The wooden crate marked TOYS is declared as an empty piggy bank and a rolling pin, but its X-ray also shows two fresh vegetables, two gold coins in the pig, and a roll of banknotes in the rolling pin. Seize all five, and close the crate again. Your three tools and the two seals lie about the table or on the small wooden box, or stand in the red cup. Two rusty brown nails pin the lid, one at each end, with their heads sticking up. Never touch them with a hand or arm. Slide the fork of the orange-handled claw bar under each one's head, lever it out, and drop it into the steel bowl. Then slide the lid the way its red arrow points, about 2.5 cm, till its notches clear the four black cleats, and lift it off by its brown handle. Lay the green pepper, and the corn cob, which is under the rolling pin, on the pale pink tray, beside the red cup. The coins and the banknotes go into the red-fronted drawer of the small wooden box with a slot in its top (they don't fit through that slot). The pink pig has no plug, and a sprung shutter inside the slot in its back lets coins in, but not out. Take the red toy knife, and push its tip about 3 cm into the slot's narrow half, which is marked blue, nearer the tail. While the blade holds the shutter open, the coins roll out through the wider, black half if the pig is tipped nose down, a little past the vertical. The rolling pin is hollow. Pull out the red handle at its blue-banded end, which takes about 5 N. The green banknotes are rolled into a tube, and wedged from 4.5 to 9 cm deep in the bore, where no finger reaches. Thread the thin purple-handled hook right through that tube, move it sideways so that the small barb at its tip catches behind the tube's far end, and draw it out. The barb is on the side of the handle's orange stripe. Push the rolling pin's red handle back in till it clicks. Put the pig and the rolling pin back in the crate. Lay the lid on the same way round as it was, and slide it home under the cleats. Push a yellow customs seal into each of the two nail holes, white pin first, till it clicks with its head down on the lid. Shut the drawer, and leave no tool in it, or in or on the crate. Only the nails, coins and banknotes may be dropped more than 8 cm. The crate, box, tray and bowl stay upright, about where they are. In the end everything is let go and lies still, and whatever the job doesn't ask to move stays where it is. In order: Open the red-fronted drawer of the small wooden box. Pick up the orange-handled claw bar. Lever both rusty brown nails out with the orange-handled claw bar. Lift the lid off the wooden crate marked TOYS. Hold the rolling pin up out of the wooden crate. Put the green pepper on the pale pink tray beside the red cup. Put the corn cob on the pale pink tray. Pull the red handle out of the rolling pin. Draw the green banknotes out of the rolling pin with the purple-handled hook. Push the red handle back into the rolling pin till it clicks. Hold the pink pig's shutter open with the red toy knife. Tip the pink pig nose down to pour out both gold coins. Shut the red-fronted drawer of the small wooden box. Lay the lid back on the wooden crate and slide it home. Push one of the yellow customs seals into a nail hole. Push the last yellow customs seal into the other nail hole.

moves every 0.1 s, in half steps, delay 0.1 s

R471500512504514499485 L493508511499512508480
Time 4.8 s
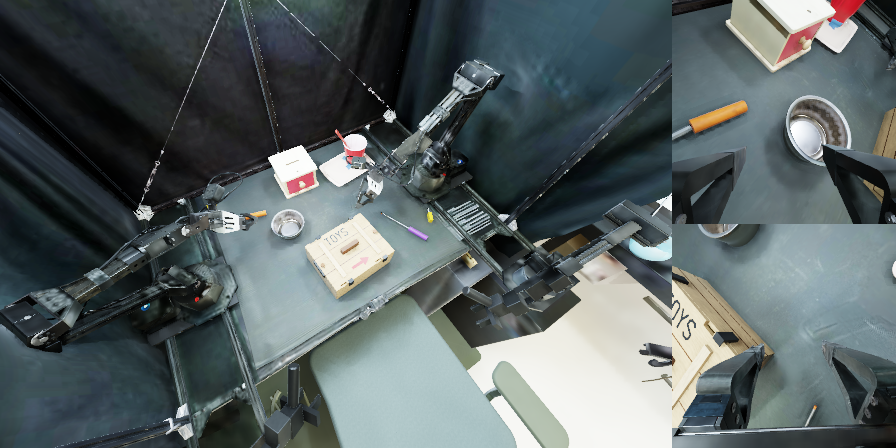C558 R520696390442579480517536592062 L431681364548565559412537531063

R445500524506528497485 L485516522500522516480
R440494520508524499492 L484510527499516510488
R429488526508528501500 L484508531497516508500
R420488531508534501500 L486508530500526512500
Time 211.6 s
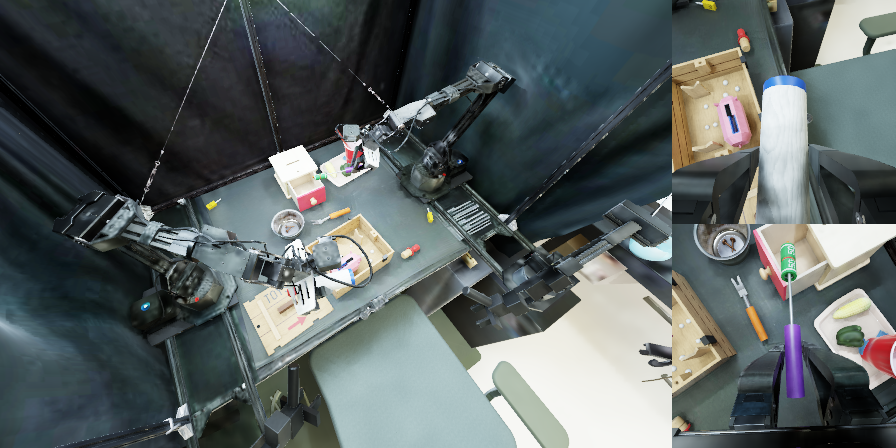C558 R514670407447585499497499600017 L499650298556582514475501597039

R458496506496504458490
R466488501497504452490
R470488500497504452490
R465484499497502452490
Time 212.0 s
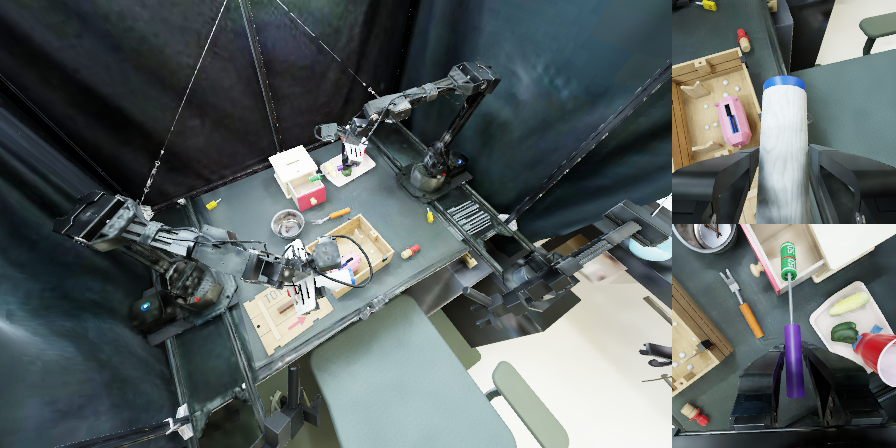C558 R508669409470595501498499600017 L499650298556582514475501597039

R462480499497502452490
R456478500497502452490
R454476500497502452490
R454476500495504450490
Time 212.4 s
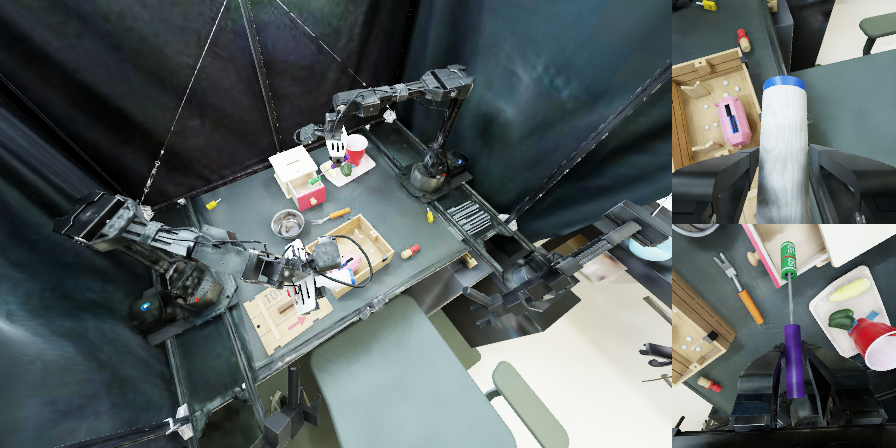C558 R502665409498600502498498600017 L499650298556582514475500597039

R454474500495502452490
R468484502496502468490
R484492502496500486490
R490498503
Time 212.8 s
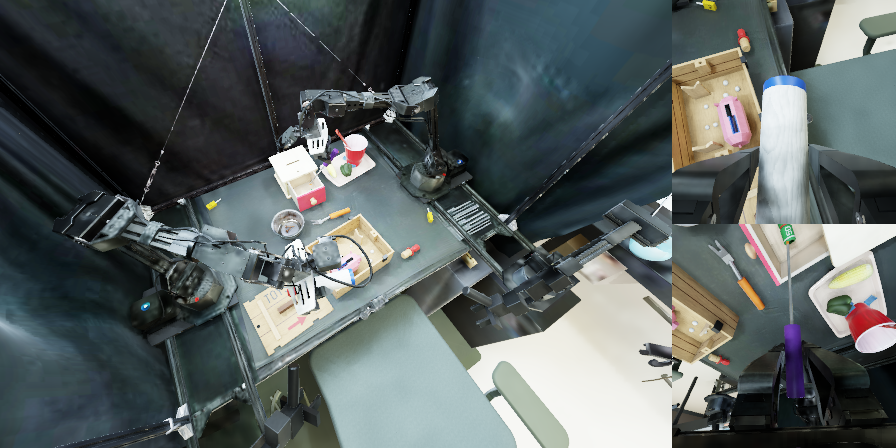C558 R497661409522597501499499600017 L499650298556582514475500597039

R494500501
R494502501
R494500501
R494500501
R494502503
R494502503
R494502503
R494502503
R494500503
R494500503
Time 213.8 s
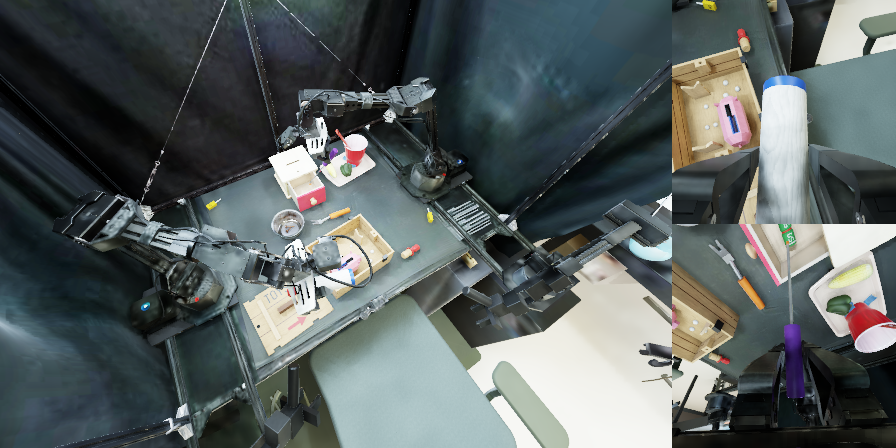C558 R496661408523597501499499600017 L499650298556582514475500597039

R496502501
R496500501
R496502501
hold
R496502501
R496500501
hold
R496500501
R496502501
R496502501
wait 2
R498502498498500514490
R500500498499498533490
R504496499500498542490
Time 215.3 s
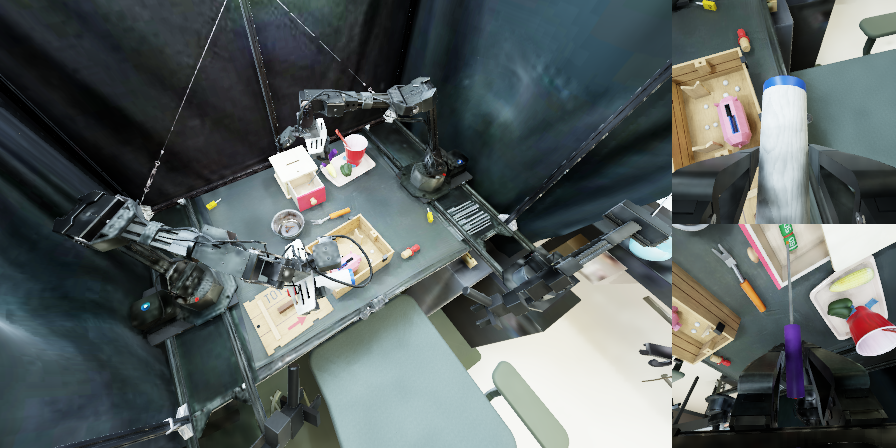C558 R495662409518598500499500600017 L499650298556582514475500597039

R504496497500498546490
R505500493500498546490
R505502491500498546490
R532514485501502538490
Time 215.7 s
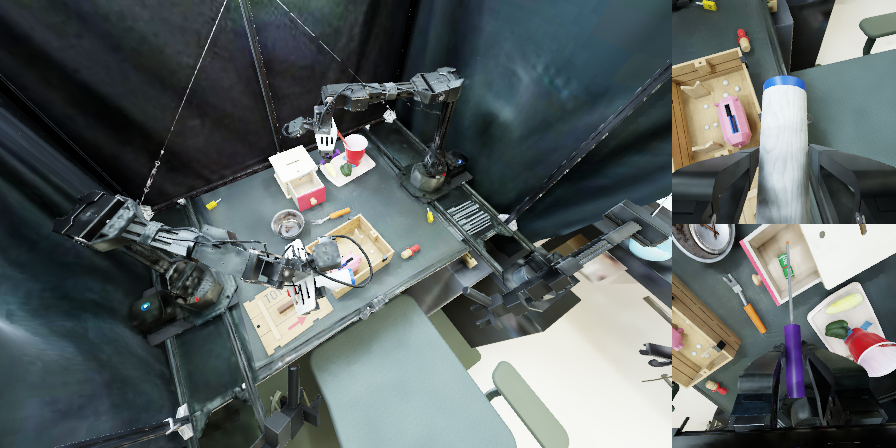C558 R495661409490599500499500600017 L499650298556582514475500597039

R558528482502506530490
R574536478503508524490
R552530485504504516490
R552532485504504516490
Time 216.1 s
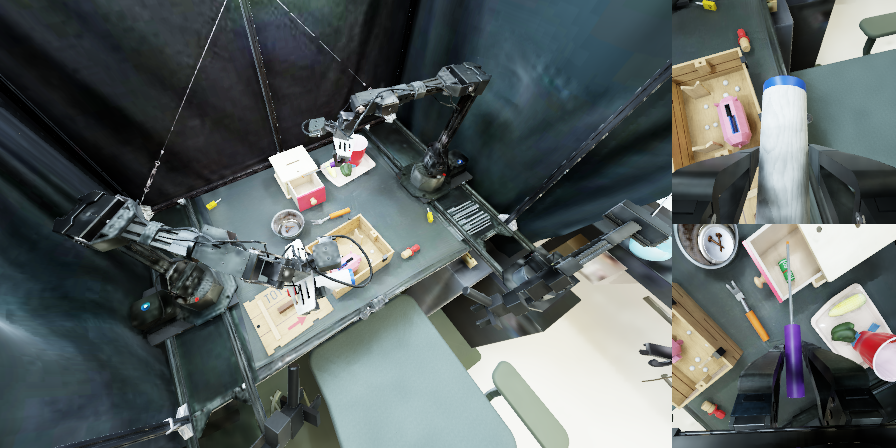C558 R503664407471596502504499600017 L499650298556582514475500597039

R561538485504508518490
R574544480503508522490
R552532483504502514490
R553534487504502514490
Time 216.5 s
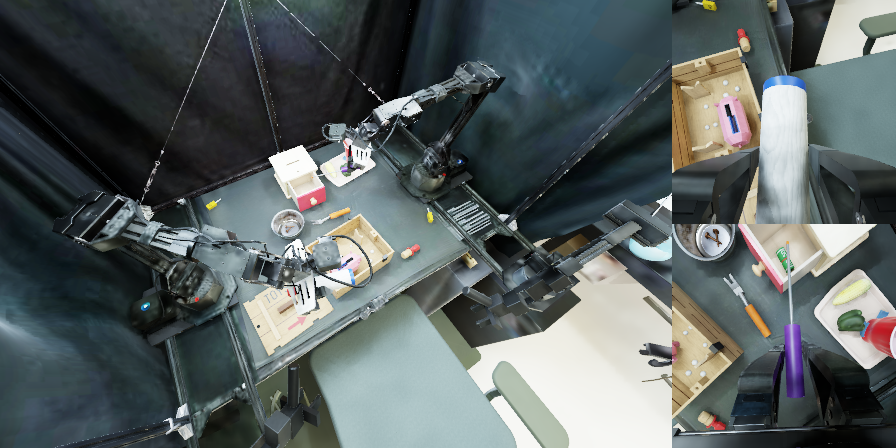C558 R513668405460592505510499599017 L499650298556582514475500597039

R561542487504506518490
R572548482505506522490
R550538485506500513490
R545544490508500511490
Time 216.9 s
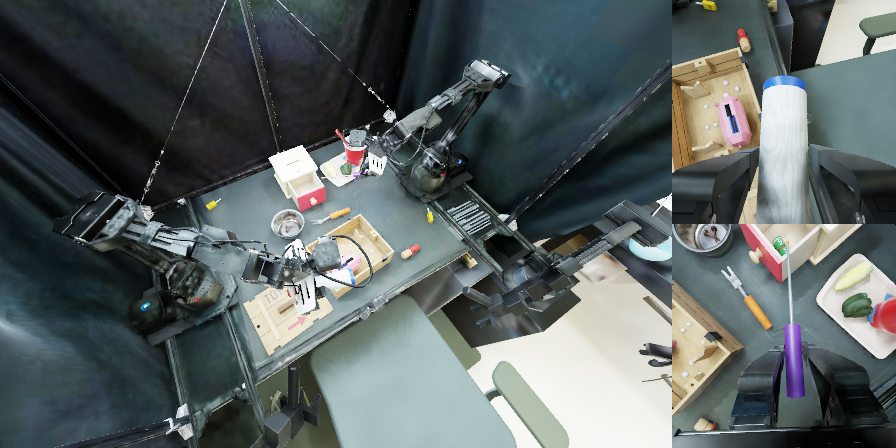C558 R523673402450587507516501599017 L499650298556582514475500597039

R551554493508506515490
R563560485508504517490
R559568486510500515490
R553576492510500513490
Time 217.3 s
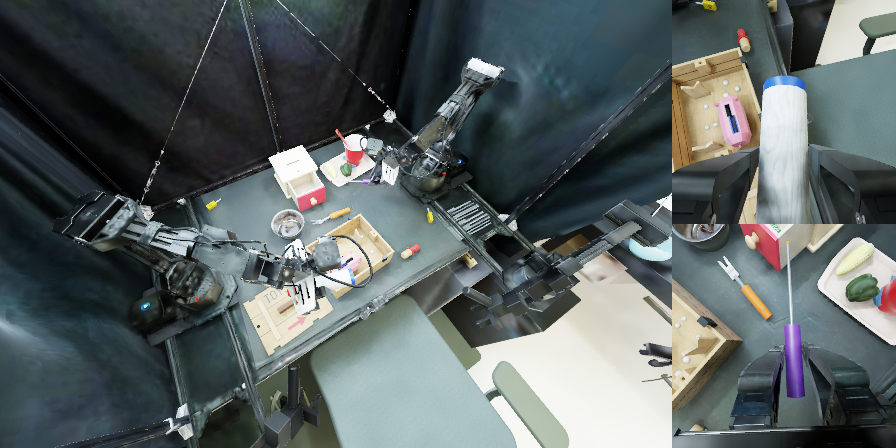C558 R532680400443581511522502598017 L499650298556582514475500597039

R548580495510500513490
R532560500511498507490
R530560500511496507490
R533570501509500509490
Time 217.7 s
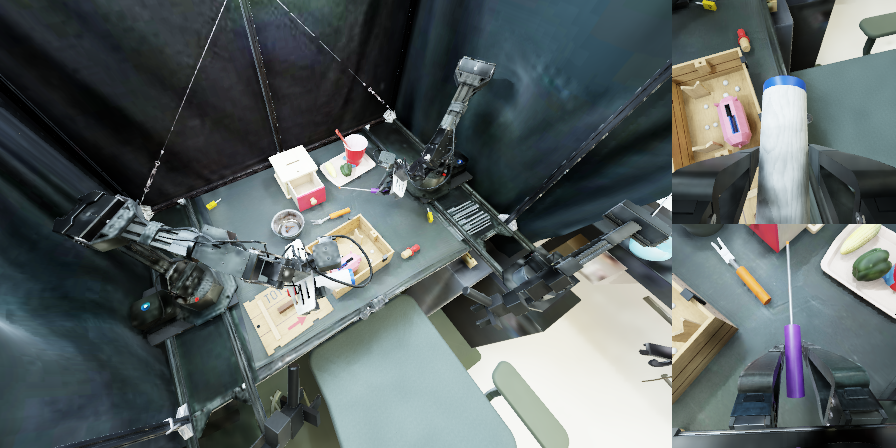C558 R539690398437577513525503597017 L499650298556582514475500597039

R538576499511500509490
R531560502511496507490
R521552507511496505490
R516548510510498503490
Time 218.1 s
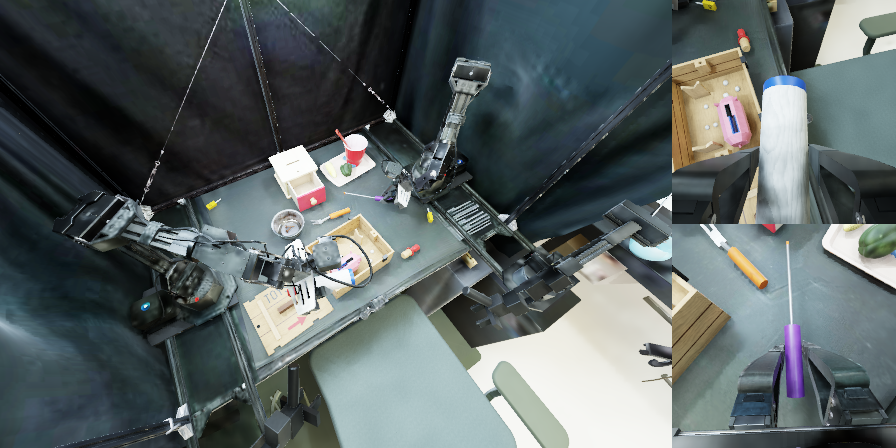C558 R544699396433573515527504596017 L499650298556582514475500597039

R516546510510498503490
R513538508508496503490
R510528513508496501490
R506524513508496499490
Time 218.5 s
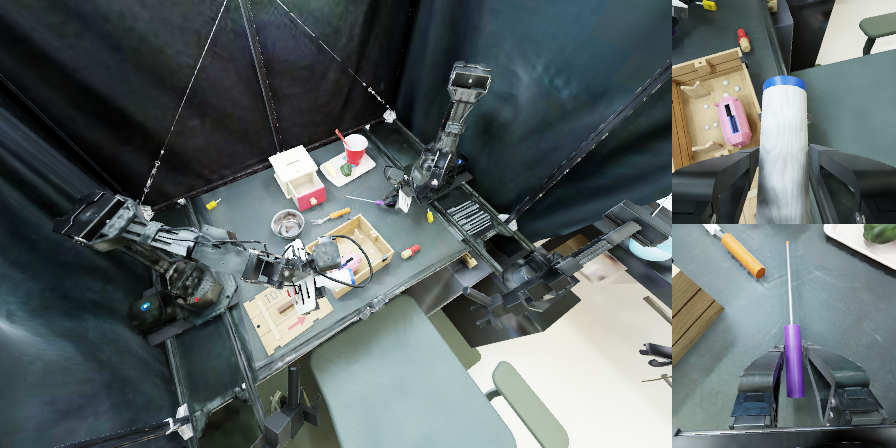C558 R545705396432572516527504596017 L499650298556582514475500597039

R506524515508498499490
R506526515508498499490
R506528515508498499490
R506528515508498499490
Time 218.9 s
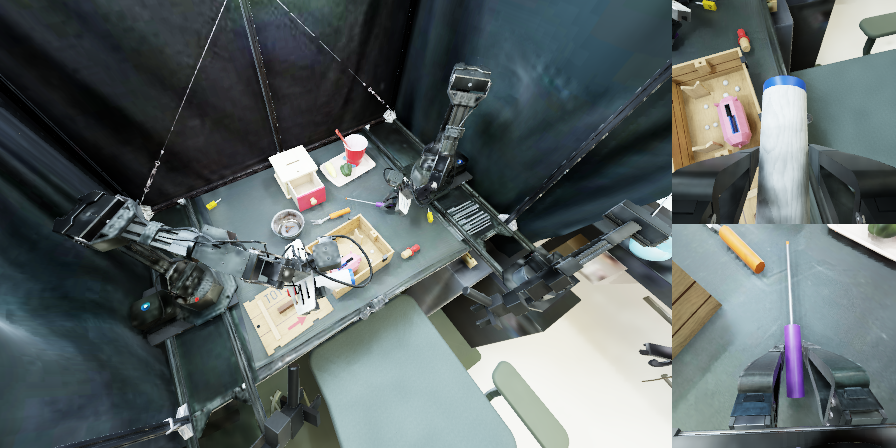C558 R545708396432572516527504596017 L499650298556582514475500597039

R506524515508498499490
R506518515508496499490
R506512517508498499490
R504510518508498499490
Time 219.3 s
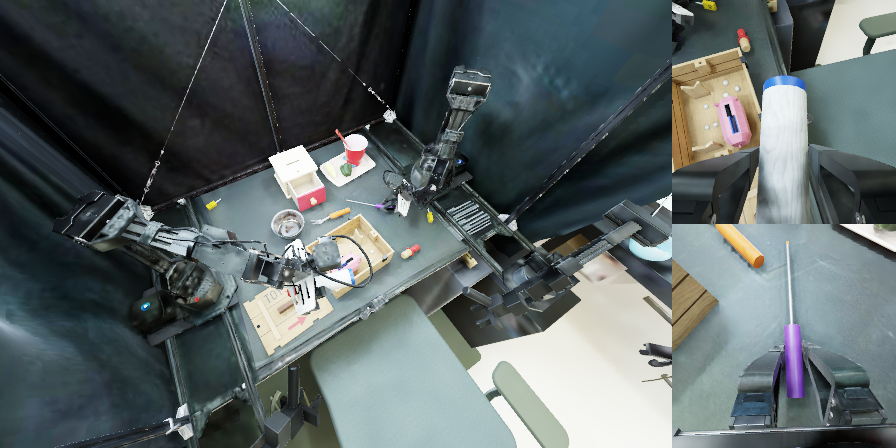C558 R545710395432572516527504596017 L499650298556582514475500597039

R504510518508498499490
R504508518508498499490
R506508517508498499490
R506510517508500499490
R506510517508500499490
R504508518508498499490
R504508516506498499490
R506508517508498499490
R504508518508498499490
R504508518508498501490
R504508518508500499490
R504508518508500499490
R506508517506500499490
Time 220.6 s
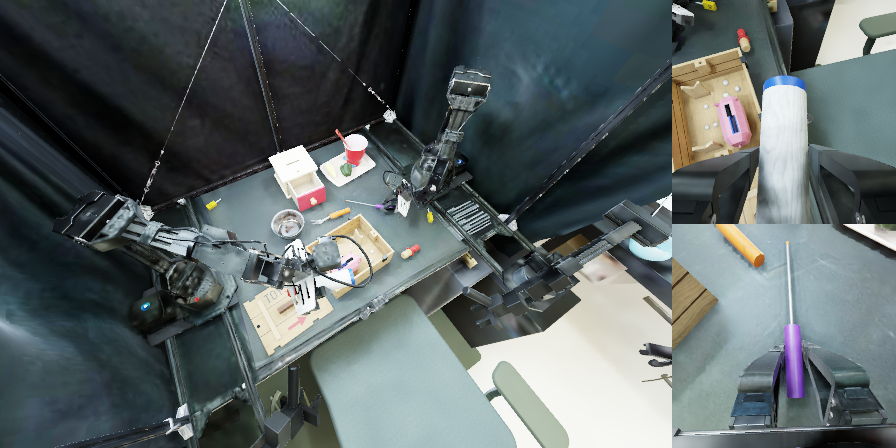C558 R545710395432572516527503596017 L499650298556582514475500597039

R504508518506498501490
R504508518508498501490
R506508517508498499490
R506508517508498499490
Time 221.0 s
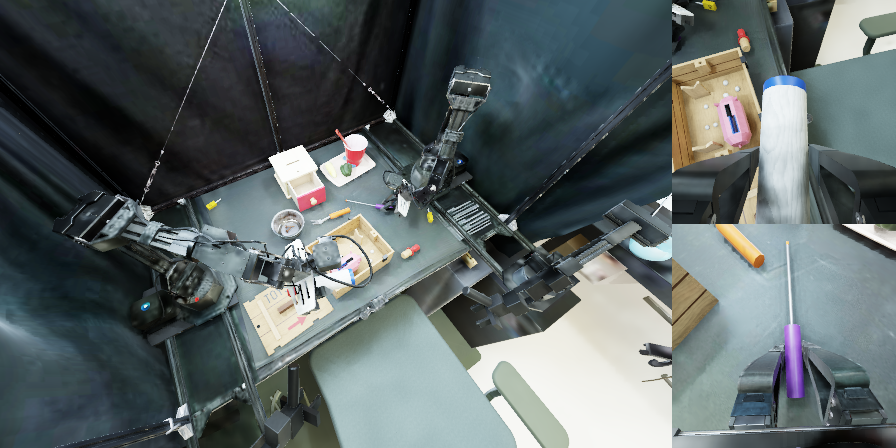C558 R545710395432572516527504596017 L499650298556582514475500597039

R506508517508498499490
R504508516508498499490
R504508516508498499490
R506508515508498499490
R506508515508498499490
R504508516508498499529
R504508518508498499529
R504506516506498499523
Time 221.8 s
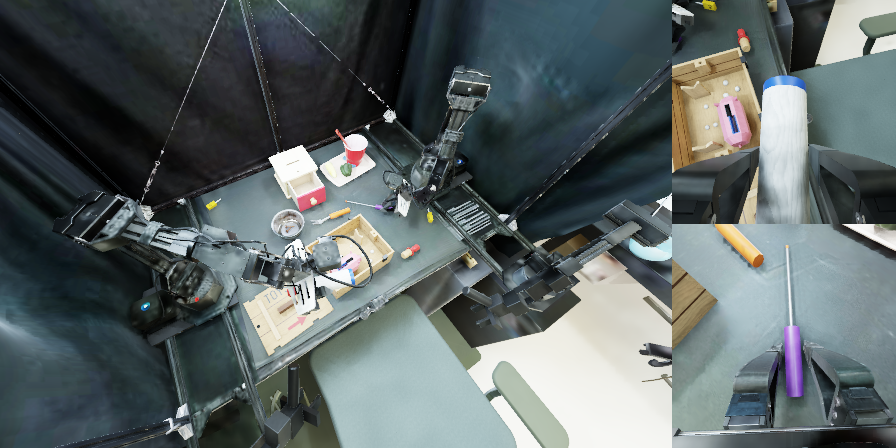C558 R545710395432572516527504596031 L499650298556582514475501597039

R504508514506498499506
R504506516508500499500
R504508516508500499500
R503480510504498501500
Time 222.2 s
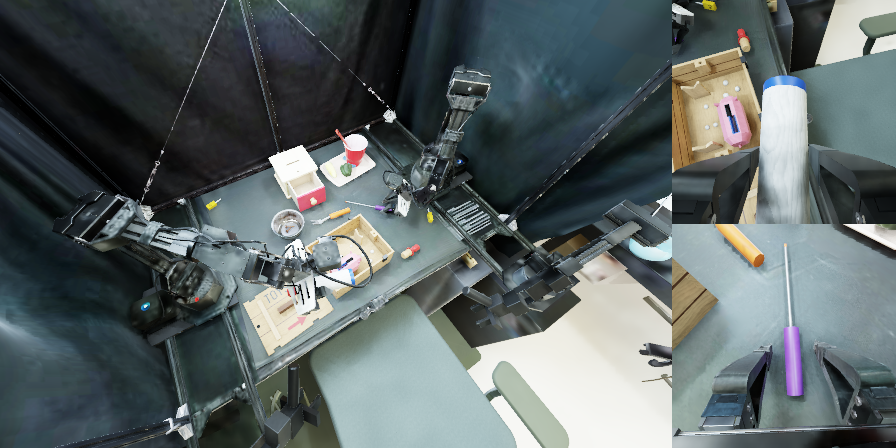C558 R545710395432572516527504596045 L499650298556582514475501597039

R503450504
R510440486502492502500
R520442471502484502500
R532454453503474504500
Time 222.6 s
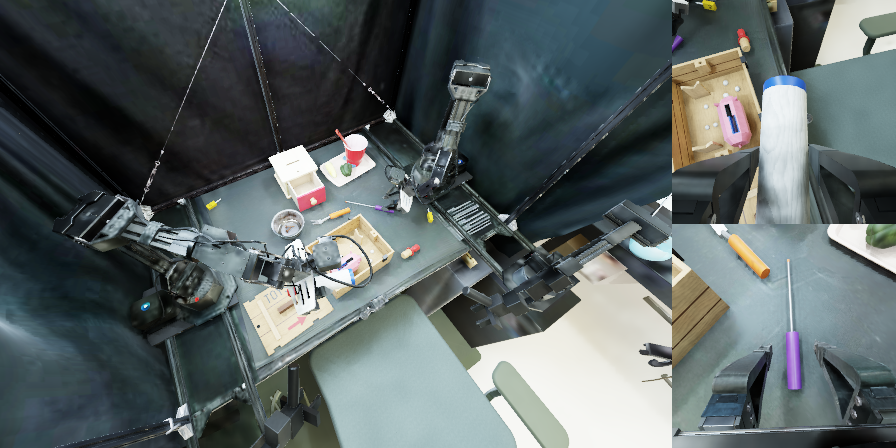C558 R546702394431571514523504597045 L499650298556582514475501597039

R536462442503468504500
R530476453505474503500
R531488449505472503500
R536494440505466505500
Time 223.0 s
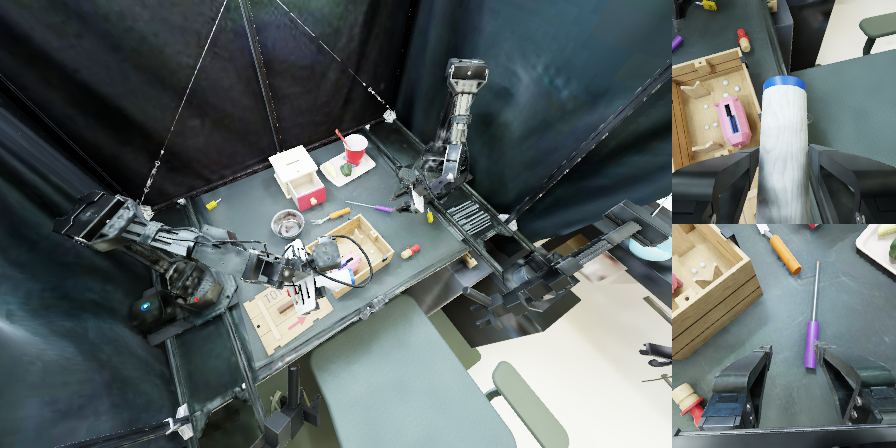C558 R552695385429570502507505600045 L499650298556582514475501597039

R530498453507472505500
R531502449507470505500
R534504441507466505500
R528506452505472505500
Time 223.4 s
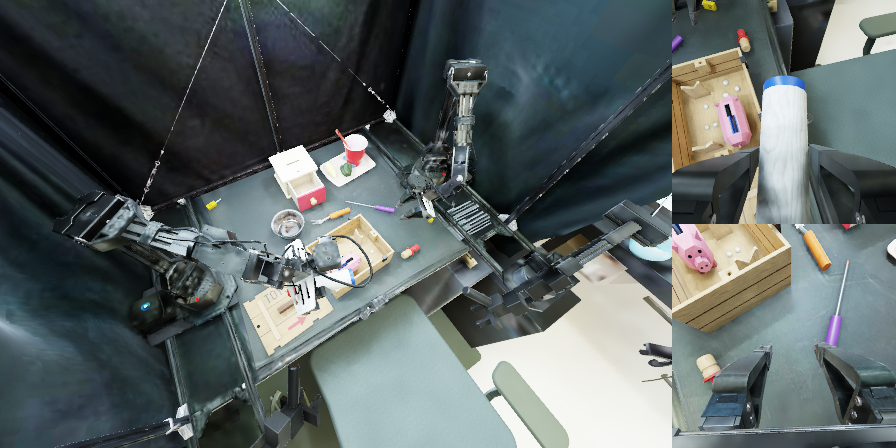C558 R557694375428569490490504599045 L499650298556582514475501597039

R531506447503470506500
R534508439505466505500
R529506449505472505500
R529516449505472505500
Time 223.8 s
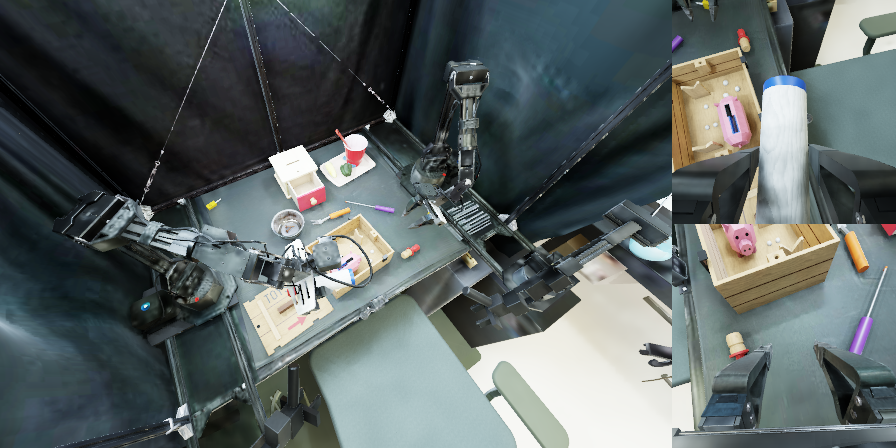C558 R562694365429567478473504596045 L499650298556582514475501597039

R529522449503470506500
R532524451503470506500
R528522458503476504500
R523522464503480504500
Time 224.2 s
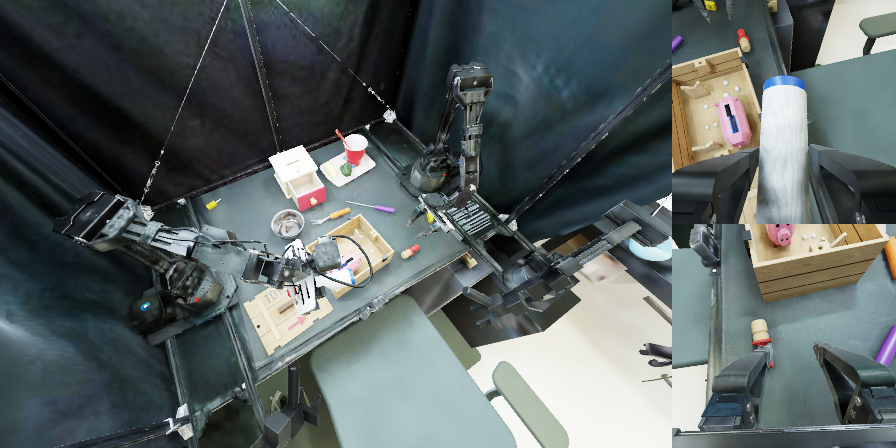C558 R567696357432566467458502591045 L499650298556582514475501597039

R518520471503484504500
R517518477503486504500
R514516482502488502500
R514516484502490502500
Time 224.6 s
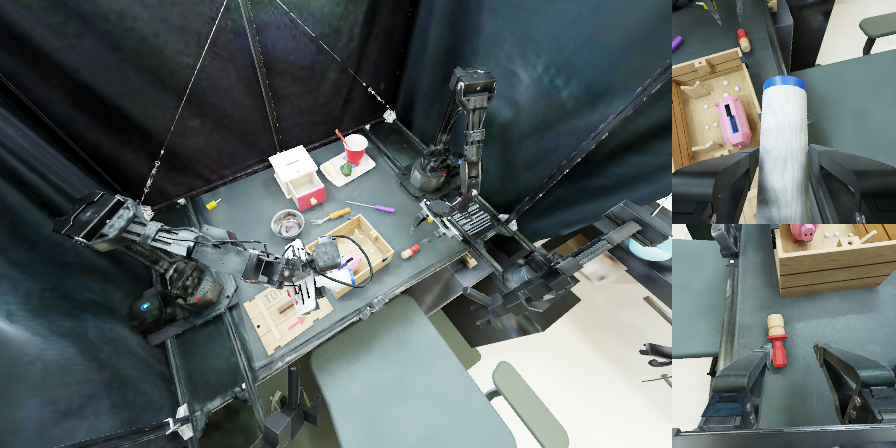C558 R569699352434565462451501587045 L499650298556582514475501597039

R512516486502492502500
R512514486502492502500
R512514486503490504500
R509512493503492504500
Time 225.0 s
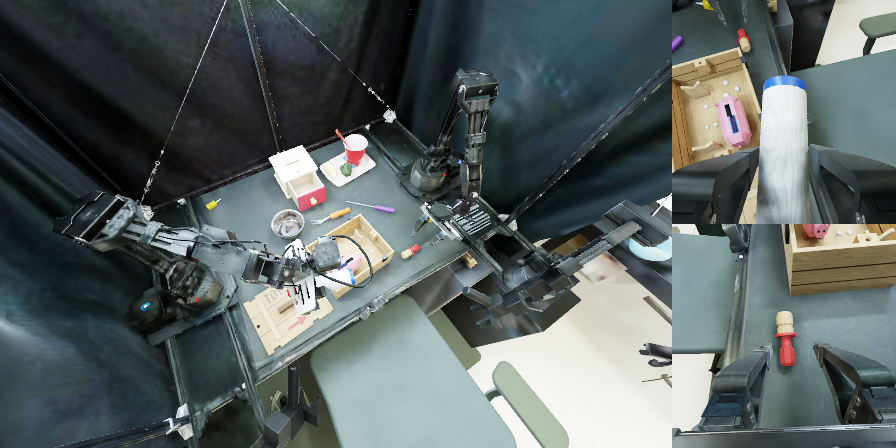C558 R571700350436565460447501585045 L499650298556582514475501597039

R508508497
R506508499
R506508501
R506506501
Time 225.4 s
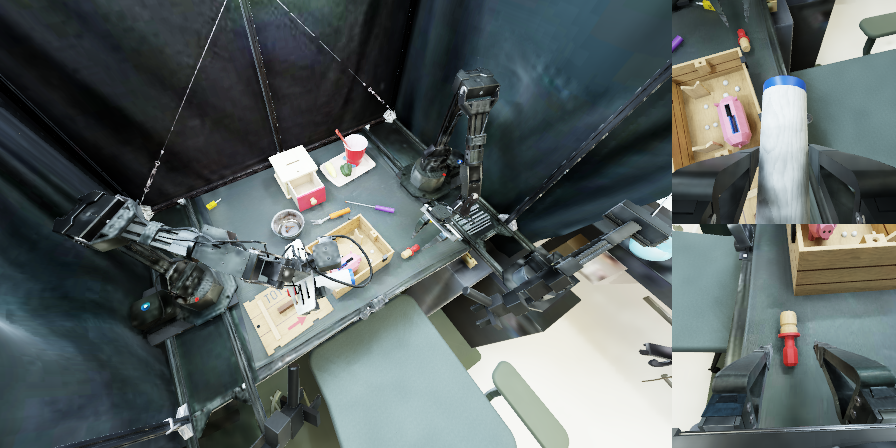C558 R571701349436565458446500584045 L499650298556582514475501597039

R504506501
R504506501
R504506501
R504506501
R504506501
R504506501
R504506501
R504506501
R504506501
R504506501
R504508501
R502506502
R502504502
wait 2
R500504502
R500504502
R500502502
R498502502
hold
R499516506495498507500
R495528509490498516500
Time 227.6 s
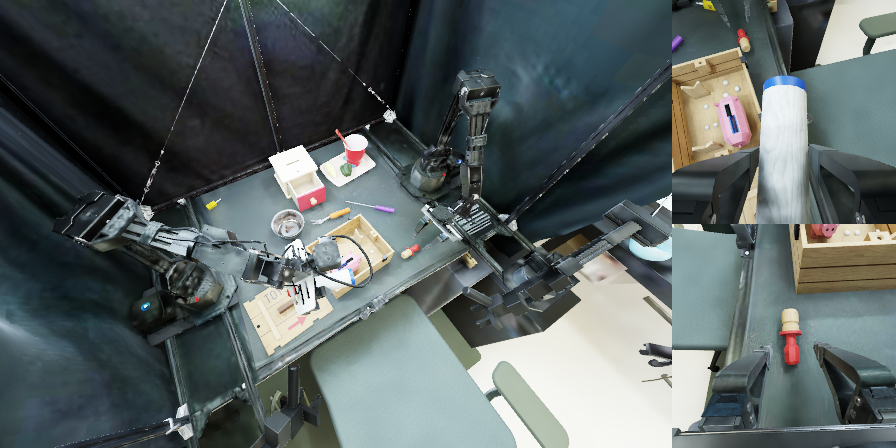C558 R572701348436564458445501584045 L499650298556582514475501597039

R495536511494496517500
R495534511500494514500
R495528511501496508500
R495524511503498506500
